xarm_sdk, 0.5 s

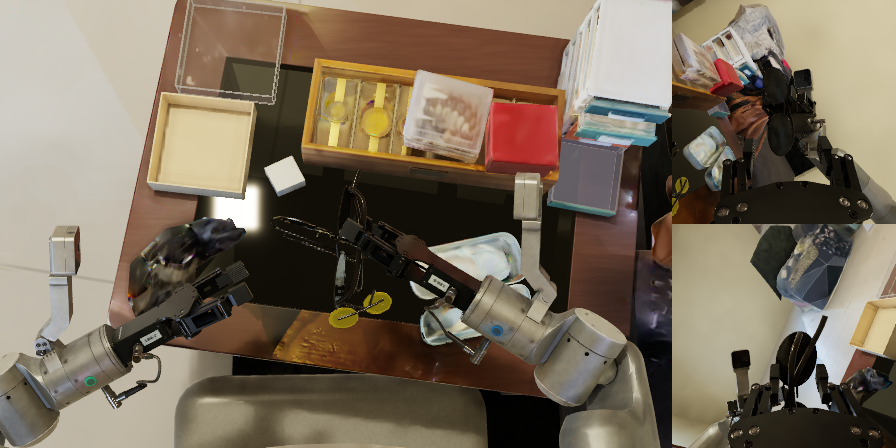R 333 -39 246, 54 84 -3, 36 -26 -90, 34. L 279 94 239, 44 -89 9, -47 -15 87, 58. Camera 159 -9 1157, 19 0 -98, -2 -100 0
right.set_servo_cartesian([333.5, -39.1, 245.7, -91.6, -26.4, -32.1])
right.set_gripper_position(418)
left.set_servo_cartesian([278.7, 94.1, 239.2, 84.2, -28.6, 29.3])
left.set_gripper_position(715)

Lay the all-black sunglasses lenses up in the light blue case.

right.set_servo_cartesian([336.4, -9.7, 272.4, -79.9, -18.1, -39.9])
right.set_gripper_position(337)
left.set_servo_cartesian([277.8, 57.8, 249.0, 77.4, -17.1, 26.6])
left.set_gripper_position(705)
